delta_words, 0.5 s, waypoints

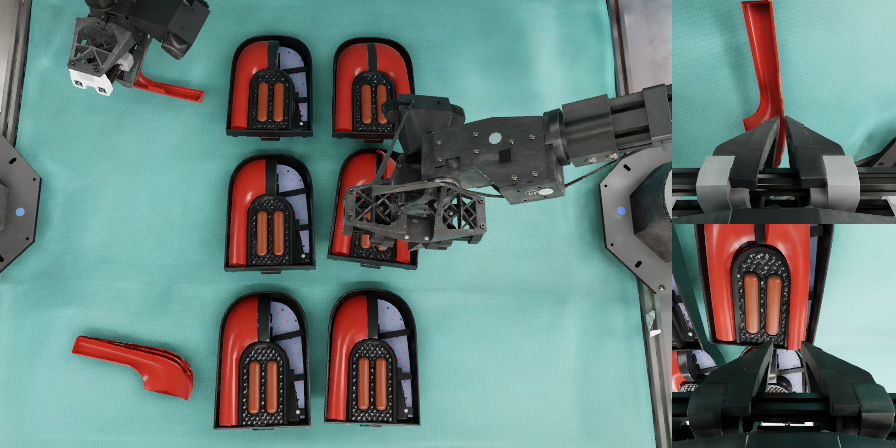R 85 705 145, -7 99 -14, 100 7 -5, 25. L -268 739 373, -7 97 -24, -27 -25 -93, 4. Camera 791, 1 97 23, 100 -1 0

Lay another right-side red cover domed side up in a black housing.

R right 8 down 11 near 6 tipright 2 close 1 L right 0 tipaway 0 close 4
